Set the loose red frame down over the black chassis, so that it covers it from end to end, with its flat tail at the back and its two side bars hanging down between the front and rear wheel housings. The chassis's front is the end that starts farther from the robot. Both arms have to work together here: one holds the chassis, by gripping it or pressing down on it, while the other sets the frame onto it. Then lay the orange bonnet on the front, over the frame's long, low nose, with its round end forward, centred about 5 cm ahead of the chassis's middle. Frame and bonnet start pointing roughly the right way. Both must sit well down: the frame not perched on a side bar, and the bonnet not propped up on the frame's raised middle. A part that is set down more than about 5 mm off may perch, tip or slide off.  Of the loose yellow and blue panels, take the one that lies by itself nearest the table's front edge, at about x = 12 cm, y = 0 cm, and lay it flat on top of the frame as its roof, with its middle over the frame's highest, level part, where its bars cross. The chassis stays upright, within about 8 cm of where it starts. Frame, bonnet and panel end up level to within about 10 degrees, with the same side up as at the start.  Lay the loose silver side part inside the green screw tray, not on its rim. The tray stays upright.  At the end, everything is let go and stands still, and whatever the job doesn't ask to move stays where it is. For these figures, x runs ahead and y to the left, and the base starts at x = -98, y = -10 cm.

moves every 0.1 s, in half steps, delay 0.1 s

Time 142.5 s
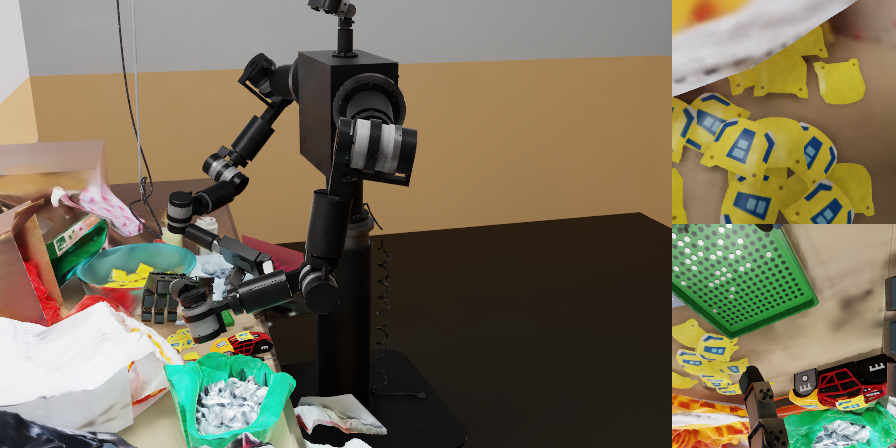C520 R437719686455566440440527575087e425661785 L407720656501597474412513545113e494663608 E500568

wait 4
L506502496
L509502490
L511494491
L511488493
L509480497
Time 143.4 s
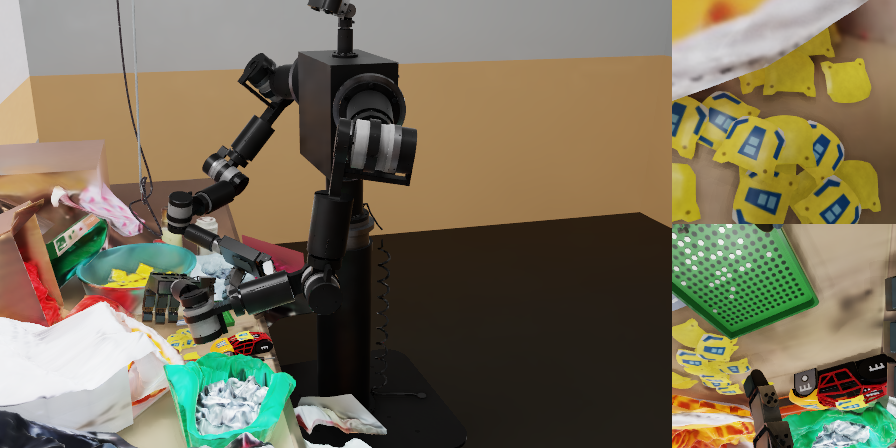C520 R437719686455566440440527575087e425661785 L408719654500597474411512545113e495664607 E500568

L509472503
L515470507
L519474506
L523480508
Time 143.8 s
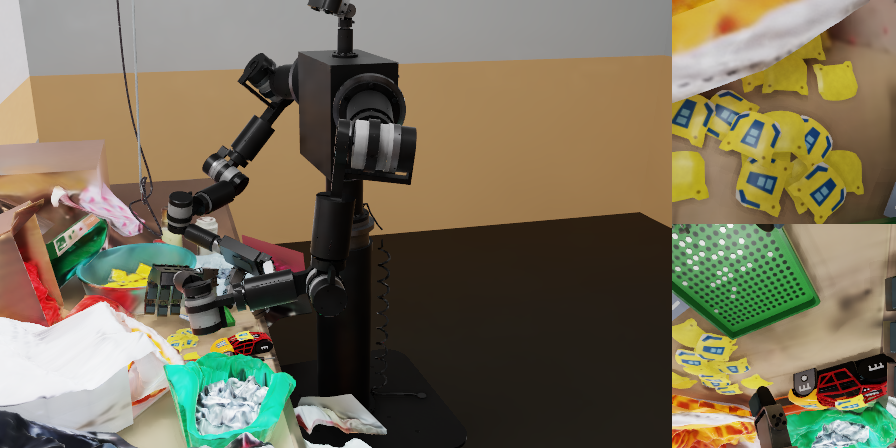C520 R437719686455566440440527575087e425661785 L411712655501597475412513545113e499665607 E500568

L526484511
L531492514
L537500516
L539504515
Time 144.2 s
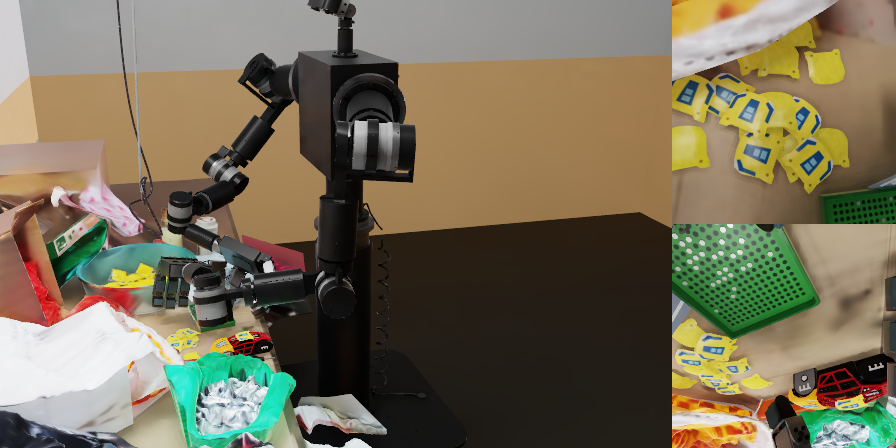C520 R437719686455566440440527575087e425661785 L417710658501597475412513545113e504666608 E500568

L537504514
L534502513
L530502512
L515502505
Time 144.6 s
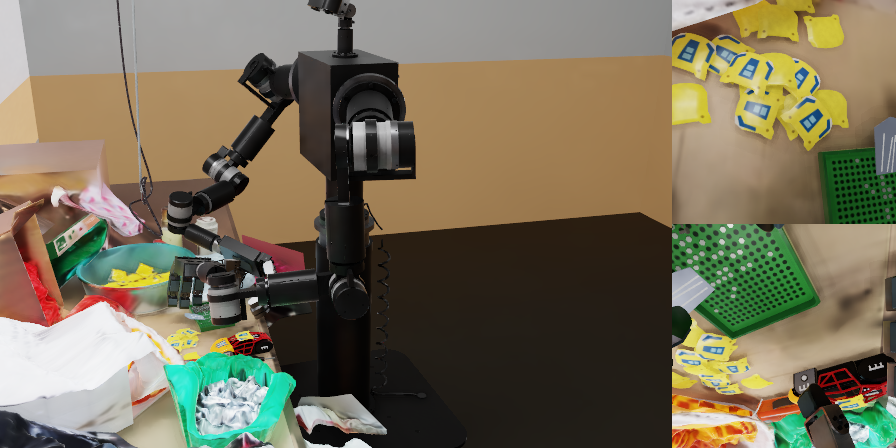C520 R437719686455566440440527575087e425661785 L425711661502597475412514546113e510667609 E500568

L504502501
hold
hold
R510488509 L487502508496498499489
R519476519 L475504517492498497489
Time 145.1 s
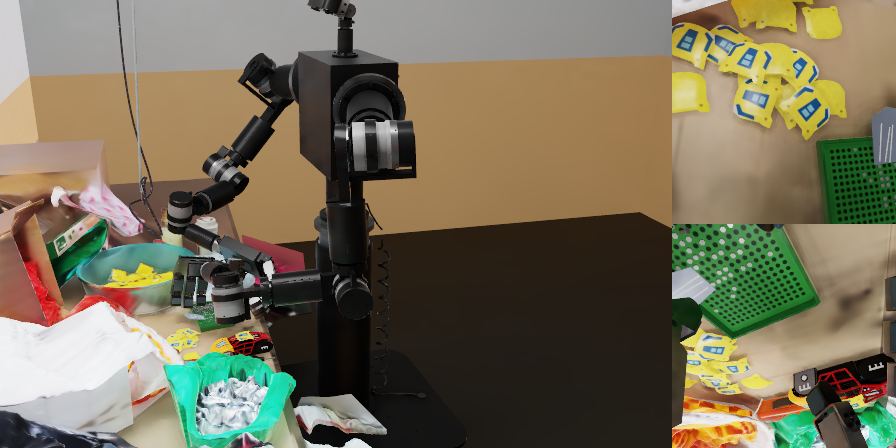C520 R437718687454566440439526575087e425662788 L425711662503596474412515545099e510667610 E500568

R523454544 L465506522492498497488
R521436568 L462506525492498497484
R514430589500502500500 L473514518494498498500
R509430598503504499500 L486520510
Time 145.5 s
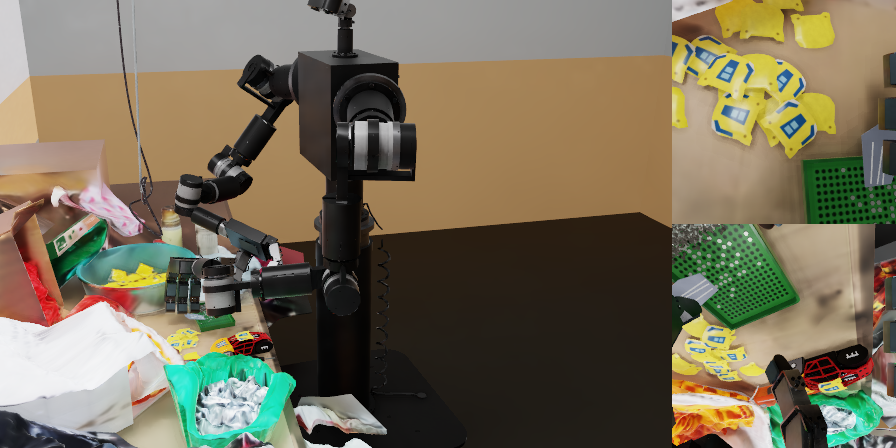C520 R441705699454566440440527575087e427664802 L419713667505595469411519542085e506666614 E500568

R502444608509514497500 L498522506
R500456614512524496500 L507522504
R497470604514526496500e512474627 L516516508497500503500
R496480594515524494500e509466613 L527508513494500504500
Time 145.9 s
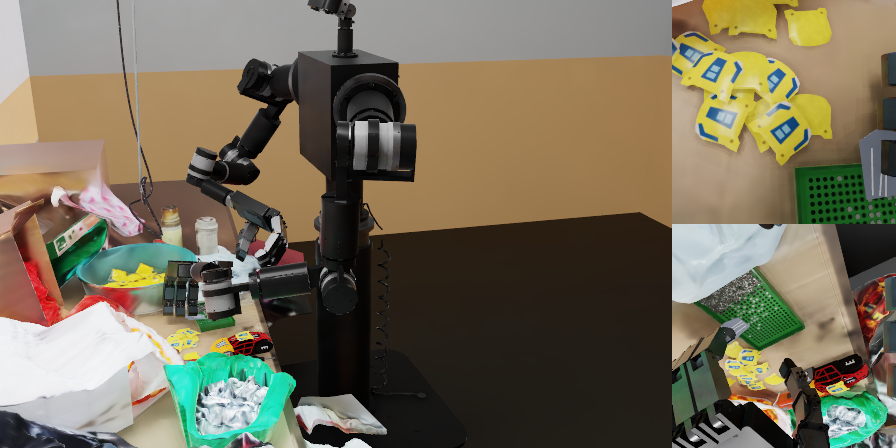C520 R442695722449572453452522585087e430662824 L419716667503595468411517542085e507666615 E500568

R498488565509516497500 L533504515488500511500
R499492540505510497500 L532504517482500517500
R501496517 L532506517479498518500
R500500506 L532504517479496518500
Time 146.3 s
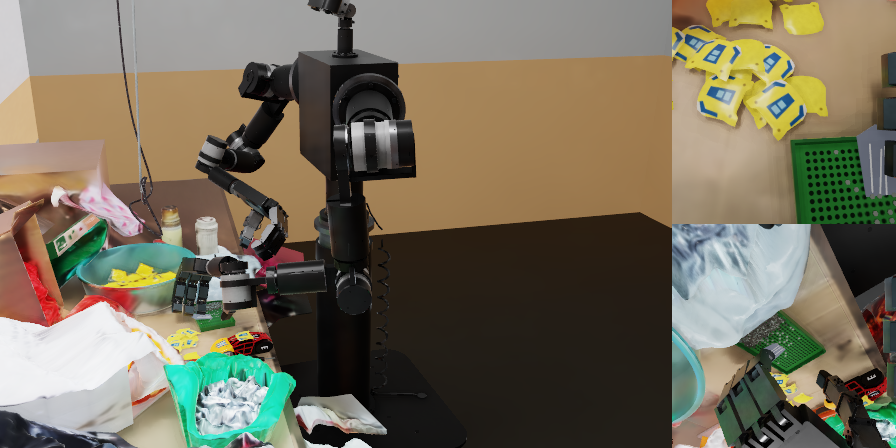C520 R441693731446575462461518590087e432658837 L424717671493590457409512540085e517666618 E500568

L533502515485498514500
L535504516491500508500
L528490511
L521474507
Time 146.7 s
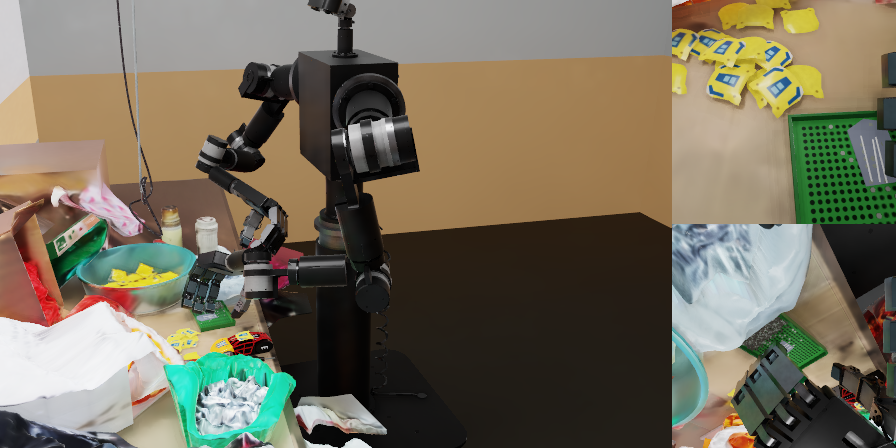C520 R441693731446575462461518590087e432657838 L431717674488586450408510538085e526665621 E500568

L510466503e513494519
L502464501e504494520
L500478500
L498494499
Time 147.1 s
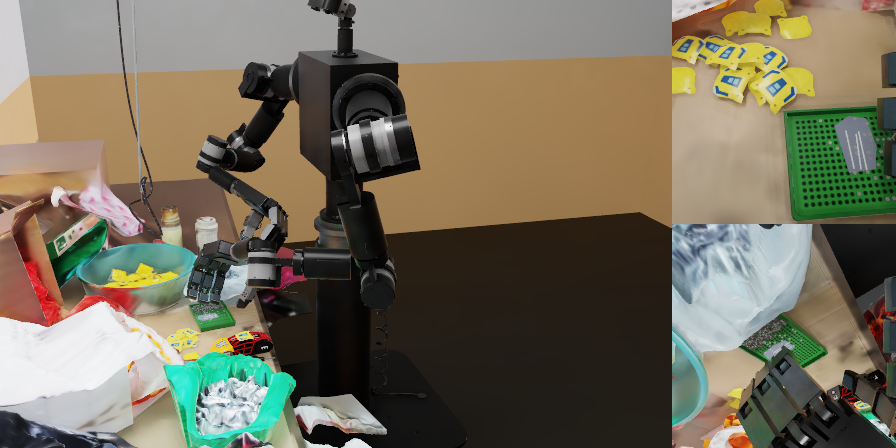C520 R441693731446575462461518590087e432657838 L433710675487586450408509539085e528665624 E500568

hold
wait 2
L505480497502502501500
L508460494
L539450471513520498500
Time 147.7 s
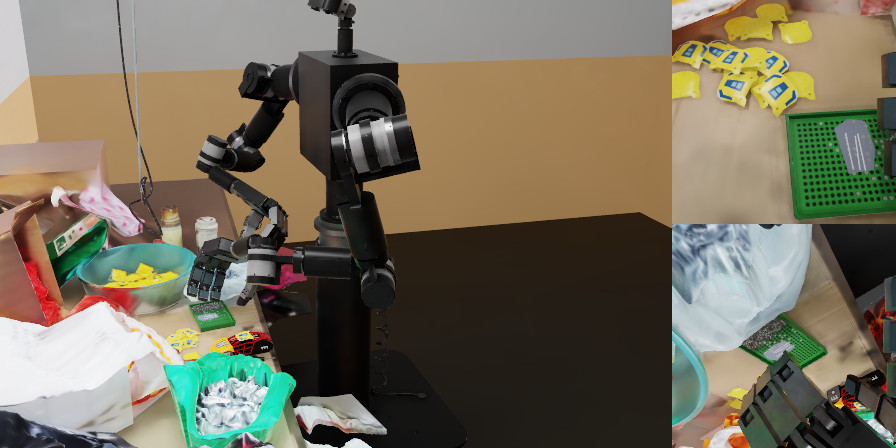C520 R441693731446575462461518590087e432657838 L434706675487587451409509540085e528666620 E500568

L568446446522538497500
L576448441525542495500
L574452442525540495500
L552468458518528497500
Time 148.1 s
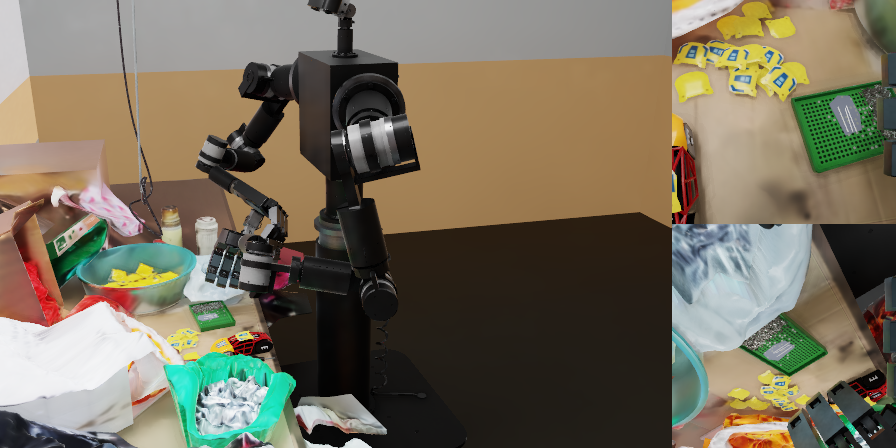C520 R441693732446575462461518590087e432657838 L449695664480594472424503565085e527668606 E500568

L531480475511516497500e497502472
L514492488504508499500e497500495
L503498497
hold
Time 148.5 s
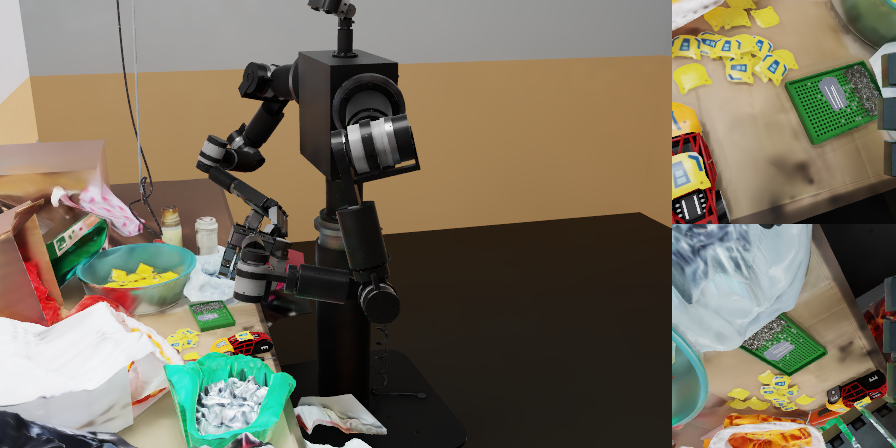C520 R441693732446575462461518590087e432657838 L452692660478595478429500570085e526669600 E500568

hold
hold
hold
hold
